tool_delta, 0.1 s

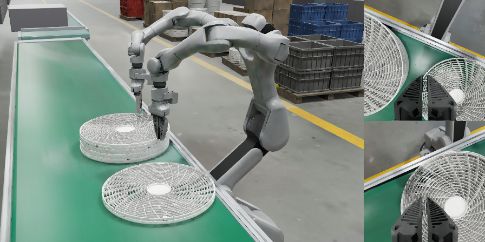R -231 722 2143, 0 100 0, -7 0 -100, 13. L -97 719 1756, -1 100 0, 68 0 -73, 14. Camera 873, 0 34 94, 100 0 0

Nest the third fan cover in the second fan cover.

R484471500500500499499 L511473502500500501499
